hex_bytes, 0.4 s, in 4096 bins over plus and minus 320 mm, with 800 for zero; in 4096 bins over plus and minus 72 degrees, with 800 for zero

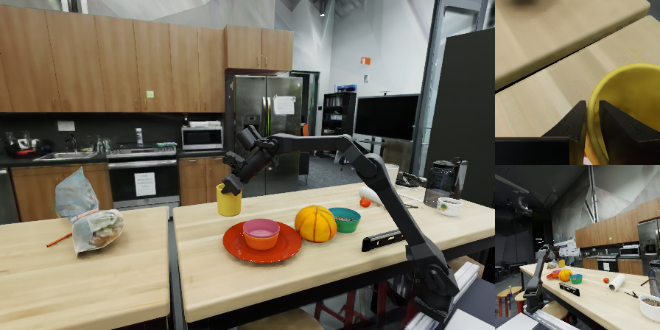R -76 274 760, -71 68 19, 24 -2 97, 7. Camera 444, 0 24 97, 100 0 0

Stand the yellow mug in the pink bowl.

75273F6AF7C57FE832FFF
